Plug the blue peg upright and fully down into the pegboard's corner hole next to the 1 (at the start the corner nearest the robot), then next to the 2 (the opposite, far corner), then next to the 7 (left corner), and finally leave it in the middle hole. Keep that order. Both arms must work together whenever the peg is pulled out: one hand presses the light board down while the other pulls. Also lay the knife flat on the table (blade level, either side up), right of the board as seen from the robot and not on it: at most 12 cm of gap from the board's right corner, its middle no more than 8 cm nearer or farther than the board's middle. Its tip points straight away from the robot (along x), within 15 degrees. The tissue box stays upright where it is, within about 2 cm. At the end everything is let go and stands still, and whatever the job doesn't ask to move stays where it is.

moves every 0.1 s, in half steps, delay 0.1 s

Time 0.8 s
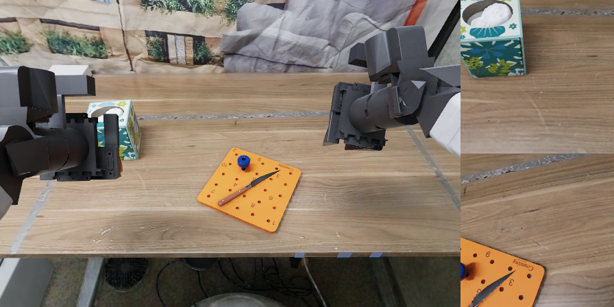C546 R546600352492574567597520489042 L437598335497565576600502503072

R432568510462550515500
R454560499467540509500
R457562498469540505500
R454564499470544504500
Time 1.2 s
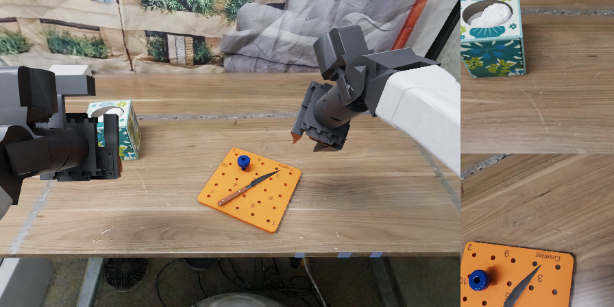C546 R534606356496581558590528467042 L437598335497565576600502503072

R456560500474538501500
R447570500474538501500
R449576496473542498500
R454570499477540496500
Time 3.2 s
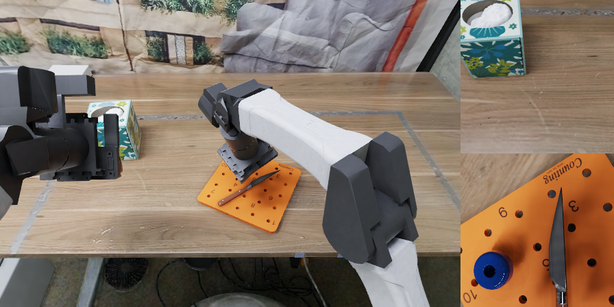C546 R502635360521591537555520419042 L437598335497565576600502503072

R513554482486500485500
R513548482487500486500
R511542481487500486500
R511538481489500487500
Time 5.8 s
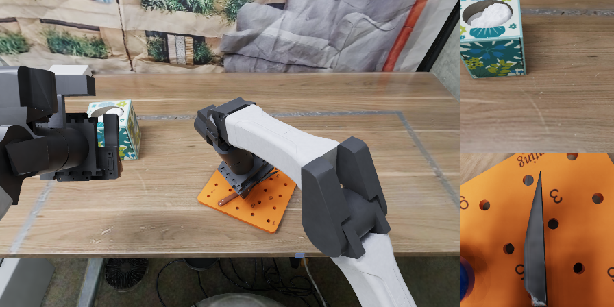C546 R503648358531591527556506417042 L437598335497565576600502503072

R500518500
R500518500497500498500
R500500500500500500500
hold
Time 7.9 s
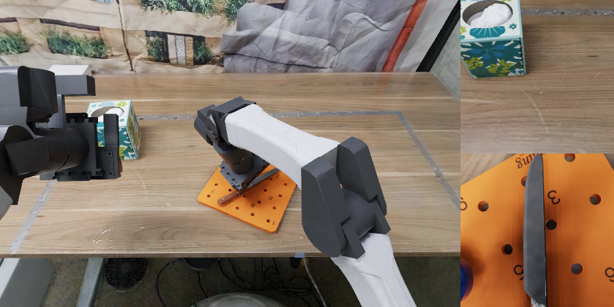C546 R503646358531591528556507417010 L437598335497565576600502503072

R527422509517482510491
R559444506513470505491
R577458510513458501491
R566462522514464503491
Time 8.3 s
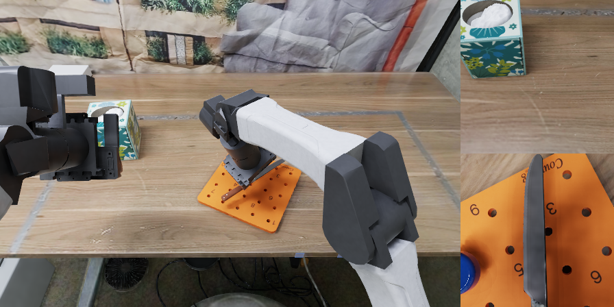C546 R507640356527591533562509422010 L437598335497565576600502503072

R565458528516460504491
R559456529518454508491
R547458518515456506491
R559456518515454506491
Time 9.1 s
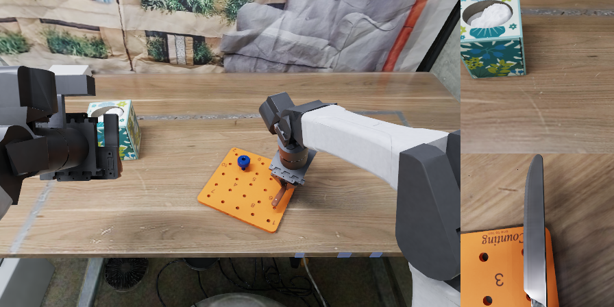C546 R532641358517589541586507449010 L437598335497565576600502503072

R553464512514454503491
R561464514515452502491
R565464514518448501491
R554464510517452503491
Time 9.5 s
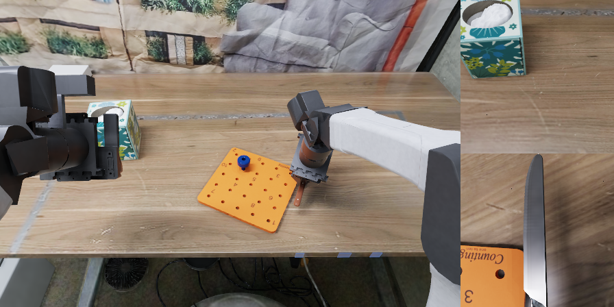C546 R542641358509589544594507467010 L437598335497565576600502503072

R563464511518450501491
R566464513518446501491
R552466509518452501491
R550478506514456499491
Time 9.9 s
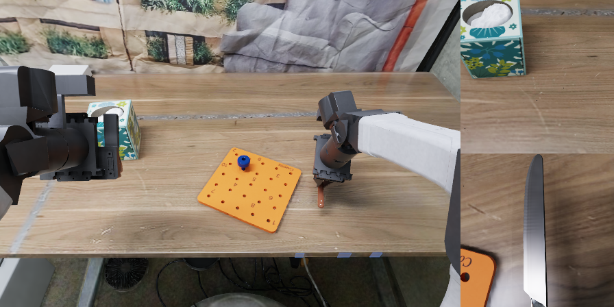C546 R554642358502589545599506484010 L437598335497565576600502503072

R542490503512454500491
R526488503511464502491
R518500501508474502491
R509510501502482504491
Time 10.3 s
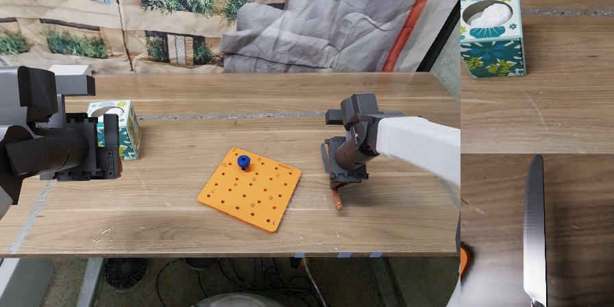C546 R560643358497589545600505498010 L437598335497565576600502503072

R504520498498486503491
R505522496498490503491
R506524497496494502491
R505518499498494503491
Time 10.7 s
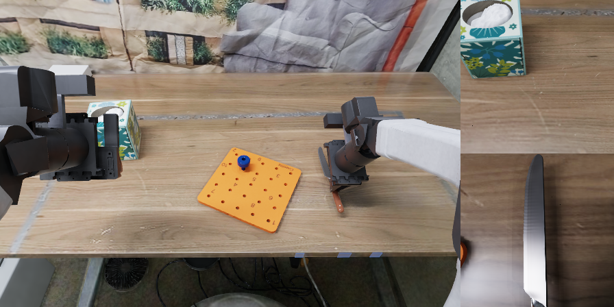C546 R559646358495590543600505501010 L437598335497565576600502503072

R505518499498496503491
R505516499500496504491
R505514499500496504491
R504514500500496504491
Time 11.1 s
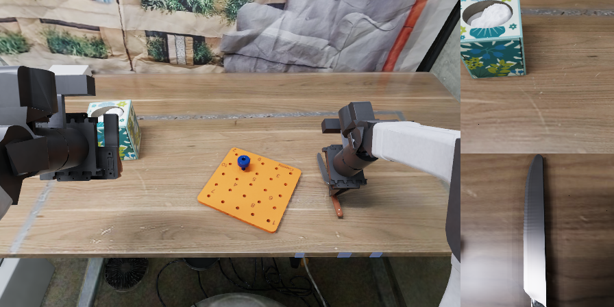C546 R559649357495592539600505501010 L437597335497565576600502503072

R504512500500496504491
R503508502501496505491
R505502503502496504491
R505500503502496504491
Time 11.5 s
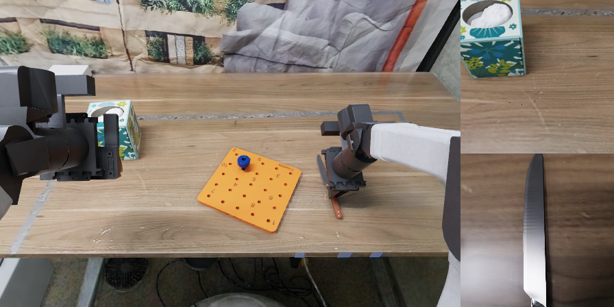C546 R560651357495592538600505501010 L437597335497565576600502503072

R503500502502496504491
R503500502502496504491
R503500502502496504491
R503500502502496504491
R503500502502496504491
R505502503502496504533 L500500500500500500495
R503500502502496504533 L500500500500500500495
R505500503502496504529
R520504502504500498508
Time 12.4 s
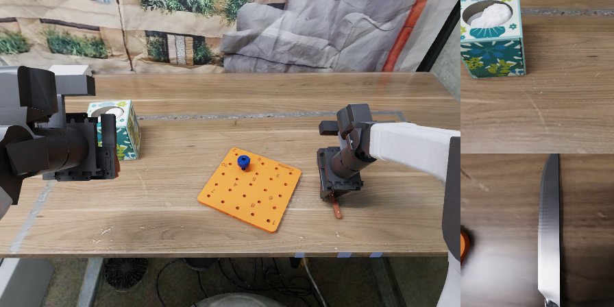C546 R556651357489592537599510504043 L437597335497565576600502503066

R530504504504502493500
R530504504504502493500
R526504503503500495500
R508486502508498498500
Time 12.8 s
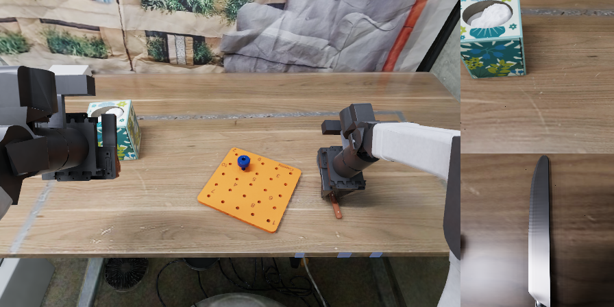C546 R560651358492592539600507502042 L437597335497565576600502503066

R497466505512496500500
R495444509518498501500
R496424511522498501500
R494404515527498502500
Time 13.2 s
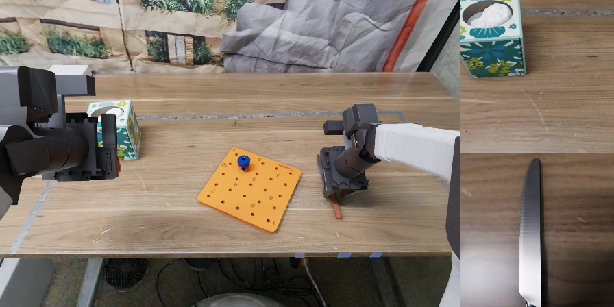C546 R561650358493591540600506503042 L437597335497565576600502503066

R493394517530498504500
R485418514525492505500
R479444513518486508500
R465468512515474513500
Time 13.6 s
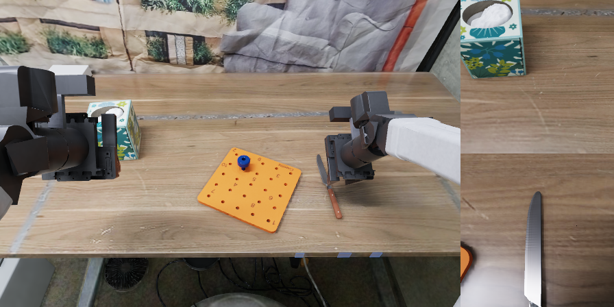C546 R561640360493586550600505505042 L437597335497565576600502503066

R453476514513462517500
R441478515516454521500 L515510518503506499500
R435480516517448523500 L532520537504510500500
R436484514517450523500 L547532555507516500500
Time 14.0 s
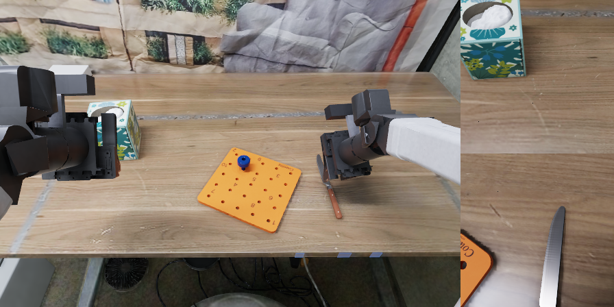C546 R557639362483584552598508519042 L437597336497564577600502502066

R440488512515454522500 L561550563507518500500
R445492508513458521500 L561564563505518499500
R447494504511460520500 L565572556503518499500
R448494502511460520500 L568568555505518499500
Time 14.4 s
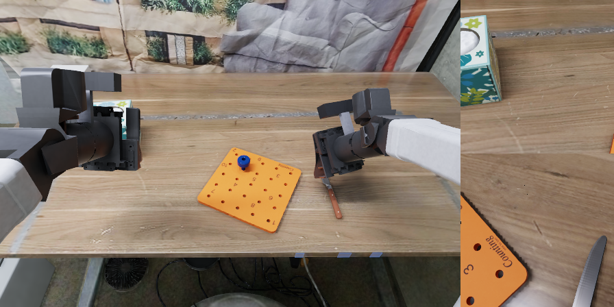C546 R552638364467578553592513538042 L446600345504558581600502493066

R448492502514460520500 L570566551505520499500
R448492502514460520500 L573566546506520497500
R449490501514462520500 L576570541506520497500
R449488501514462520500 L579570536506520497500
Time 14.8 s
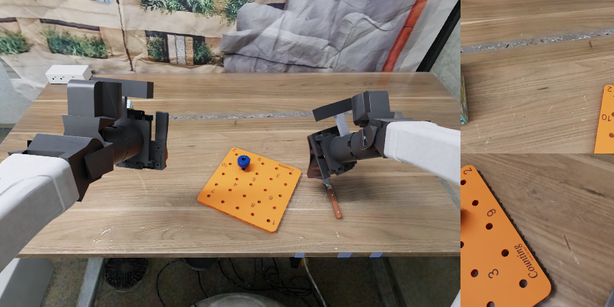C546 R547638366455573552584515553042 L457606352513554583599502484066

R450486499517462519500 L583572529506522497500
R451486497517462519500 L583572524506522497500
R453486498517462519500 L581572519506520497500
R454484496517462519500 L584572514506522497500
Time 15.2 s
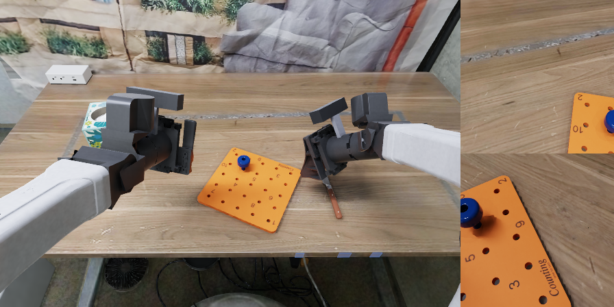C546 R542637367442566549573514567042 L470614357524548584596502472066

R454484496517462519500 L586574508506522497500
R455482495519464520500 L583574504506522497500
R453482494520460521500 L577580507504520498500
R454482492524458523500 L573584514504518498500
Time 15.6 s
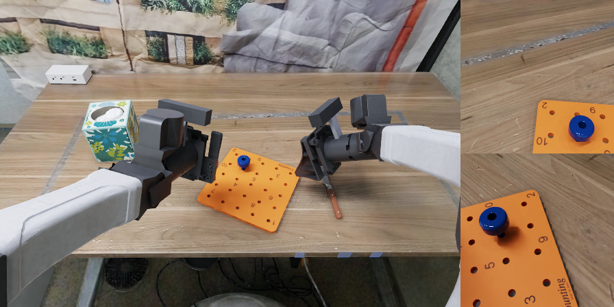C546 R538636367434559545563512577042 L482620359533544584593501463066

R461484492519466520500 L550574510501512498500
R462486490520464521500 L536574514499508502500
R462486490521464519500 L526570519
R467486490520468518500 L518562517
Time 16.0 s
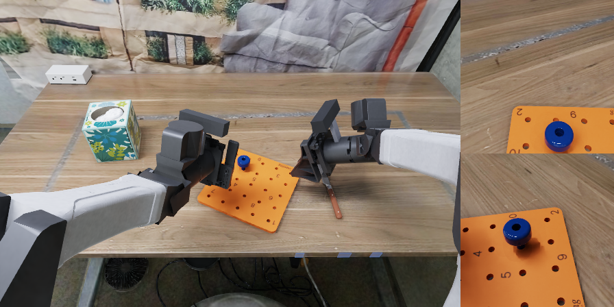C546 R535636367424551541551507586042 L489627362538541583591501458066

R468500488514474515500 L514548508
R468508488510480515500 L511524504
R468514491506484513500 L510510503
R471514490503488511500 L508514502
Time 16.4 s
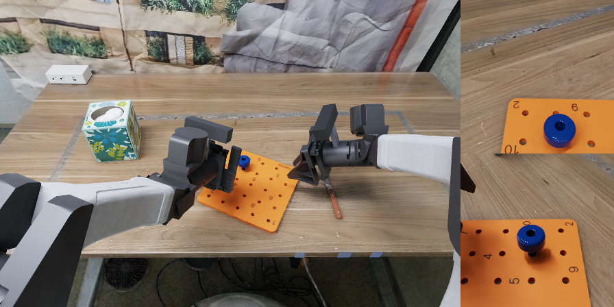C546 R532639367419545537543503590042 L491632363538542582591501458066

R474508492504490509500 L506516501
R476502493504490509500 L506518501
R477502492502490508500 L504518500
R477506492499490509500 L503516499
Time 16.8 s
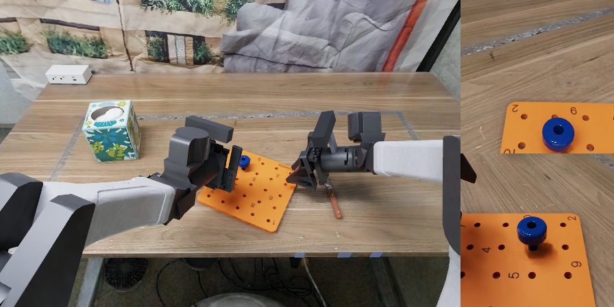C546 R532641368418544537542502591042 L491633364538542582591501457066

R476508489499490509500 L501508498
R477504487499490509500
R476498486499490509500
R477492487499490509500
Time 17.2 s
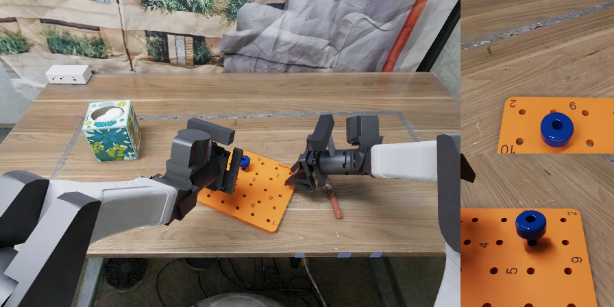C546 R532644367418544537542502591042 L491634364538543582590501457066

R476490489499490509500
R477490487499492509500
R477490487499492509500
R483492490499492506500
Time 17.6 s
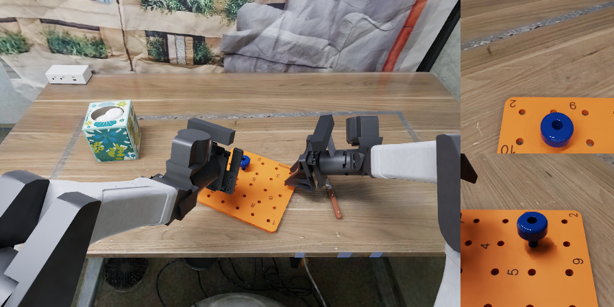C546 R532644367417543536541502591042 L491634364538543582590502457066

R486492492499494506500
R490492494
R492494498
R494498499
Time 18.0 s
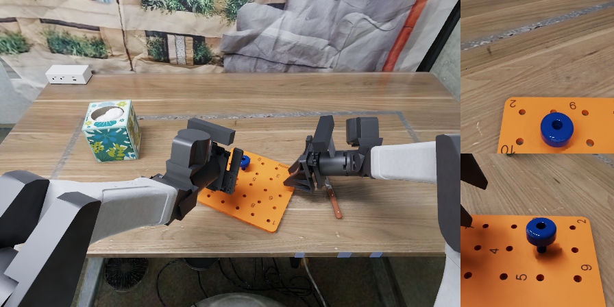C546 R531643366415540534539503592042 L491634364538543582590502457066

hold
hold
hold
hold
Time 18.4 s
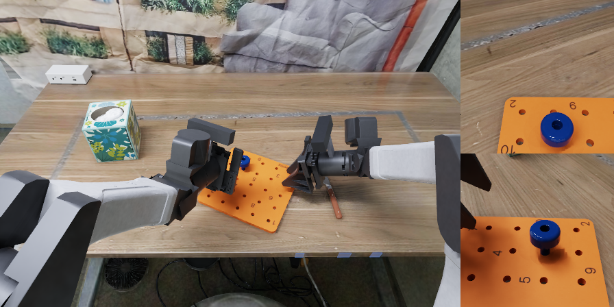C546 R530643366415540533538504592042 L491634364538543582590502457066

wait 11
R501510503 L515506518
R498522503 L528512535
R496532502 L540518551
R496536502 L538528550
R497530501 L527528536
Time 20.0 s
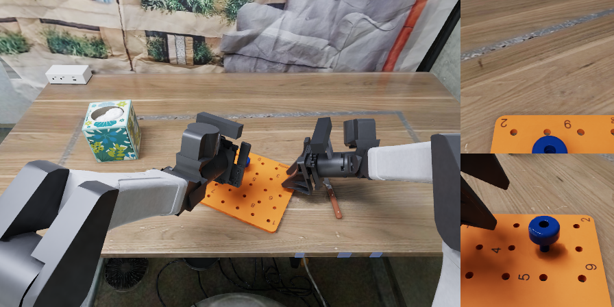C546 R530645366415540533538505592042 L497634369540541582589502455066

R500528496 L517526531496496500500
R502528489 L511526525495494501500
R502532485 L509526524495494501500
R503530486 L505526515495494501500
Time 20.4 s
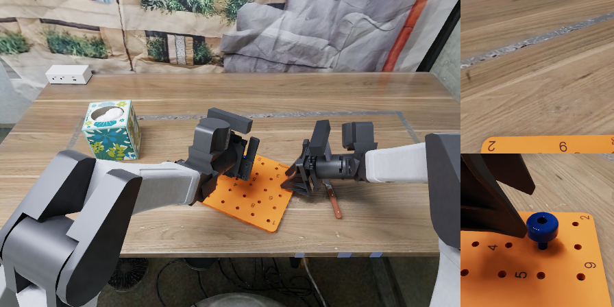C546 R529647366415540534538503592042 L502636376542540582589502454066

R503528486 L501530510492494502500
R505526487 L498530508492492502500
R506528485 L498530512492492502500
R505530482 L498530511492492502500
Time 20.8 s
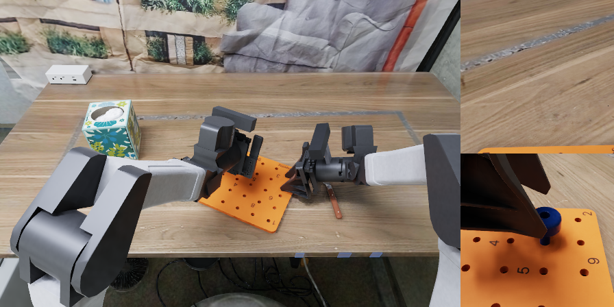C546 R529648366415540534538503592042 L504637378542540582589502454066

R506532481 L498532511492492502500
R506532481 L496530507492492502500
R506532481495502497500 L494528503492492502500
R507532479493502496500 L491526499492492502500
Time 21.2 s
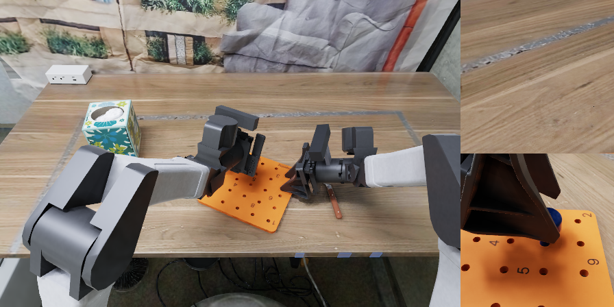C546 R529648366414539534538501593042 L505638379542540582589502454066

R507532479493502496500 L491524499492492502500
R507532479493502496500 L489524498492494502500
R507532479492502498500 L490524497492494502500
R506532481492502498500 L490524497494494503500
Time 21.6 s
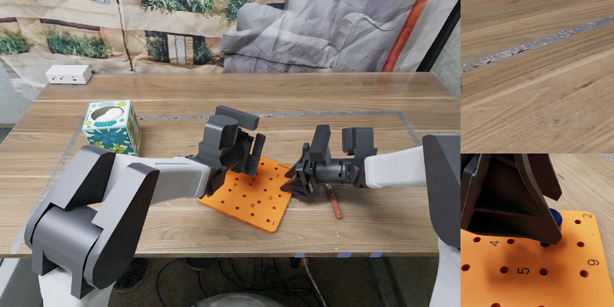C546 R529648366414538535537500593042 L505638380541541582589501455066

R506532481490502497500 L492518498495496501500
R506532481490502497500 L494510499
R507532479490502497500 L498502499
R507532479490502497500
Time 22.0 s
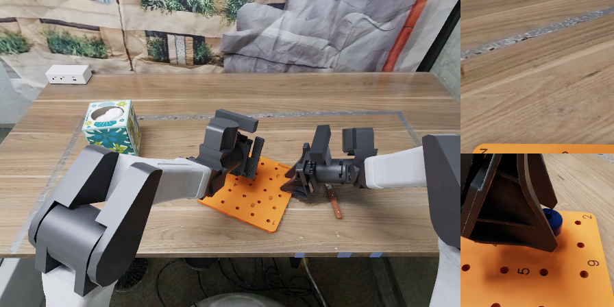C546 R529648366414538535537500593042 L504641379539543581590501456066

R507532479490502497500
R507532479490502497500 L499498502502500501460
R507532479490502497500 L499498502502500501460
R506532481490502497500 L500498500502500501460
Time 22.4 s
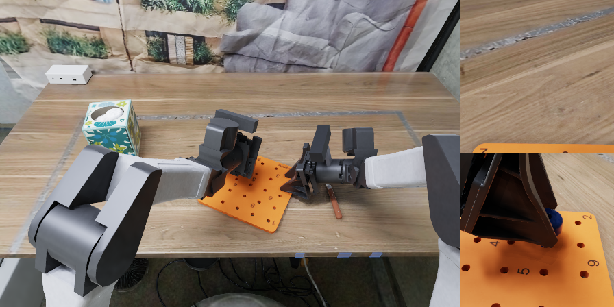C546 R529648366414538535537500593042 L504641379539543581590501457033

R506532481490504497500 L500498500500500500467
R507532479489504496500 L500498500500500500469
R509532480489502496500 L500498500500500500469
R509532480489502496500 L500498500500500500469
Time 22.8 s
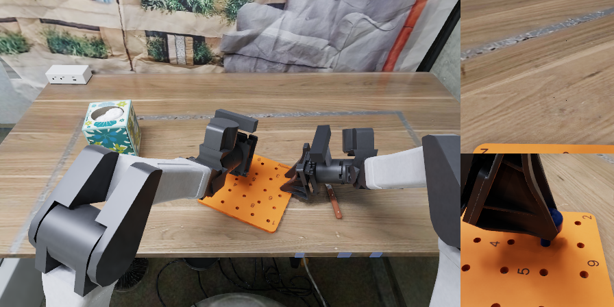C546 R529648366414538535537500593042 L504641379539543581590501457031

R509532480489502496500
R507532479489502496500
R509532480489502496500
R509532480489502496500
R509532480489502496500
R509532480489502496500
R509532480489502496500
R506532481489502496500
R505530480489502496500
R505530480490502497500 L502474501505500499490
R506530481490502497500 L502448504509500496490
R506530481490502497500 L502420504516500493490
R506530481489502496500 L502394504519500490490
R506530481489502496500 L502384504522500490490
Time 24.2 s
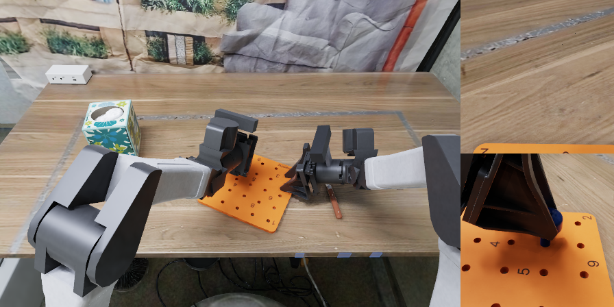C546 R529648366414537535537500593042 L504640379539543582590501457031

R506530481489502496500 L502386504522500490490
R507530479489502496500 L509418480516504493490
R507530479489502496500 L517448454509508496490
R507530479489502496500 L527466425505514499490
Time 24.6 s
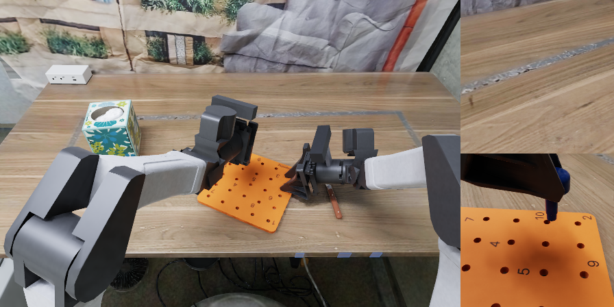C546 R529648366414537535537500593042 L505628379541535584590501456031

R506530481489502496500 L532480408503516499490
R506530481489502496500 L533482406503518499490
R506530481489502496500 L531480409504518498490
R506530481489502496500 L528476410504518498490
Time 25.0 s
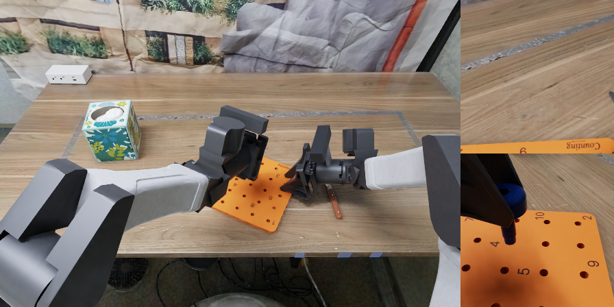C546 R529648366414537535537500593042 L510629364547539579586501449031

R507530479489502496500 L529476408504518498490
R507530479489502496500 L522474437506514497490
R507530479489502496500 L522482434505514496490
R506530481489502496500 L519492435504514498490
